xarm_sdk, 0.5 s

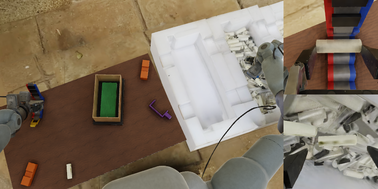R 453 -712 155, 13 -23 -96, 87 50 0, 90. L 584 372 199, 48 -14 -87, -29 -96 0, 63. Camera 98 -5 1447, 29 -9 -95, -29 -96 0
right.set_servo_cartesian([453.0, -712.0, 155.0, 179.8, 15.4, 120.0])
right.set_gripper_position(756)
left.set_servo_cartesian([583.7, 372.4, 198.8, -179.9, -29.8, -16.9])
left.set_gripper_position(530)

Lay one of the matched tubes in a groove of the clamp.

right.set_servo_cartesian([453.1, -711.9, 154.9, 179.9, 15.4, 120.0])
right.set_gripper_position(757)
left.set_servo_cartesian([585.1, 372.6, 195.7, -180.0, -30.0, -16.9])
left.set_gripper_position(233)
